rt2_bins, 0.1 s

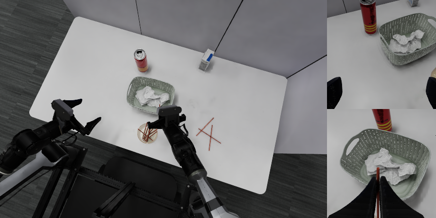R 294 -35 199, 57 55 -61, 54 -81 -23, 2. L 198 222 227, 72 -31 -62, -39 -92 1, 99. Camera 147 -100 945, 20 7 -98, 32 -95 0

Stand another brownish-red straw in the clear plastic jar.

0 125 132 129 132 124 131 255 128 128 128 128 128 128 1
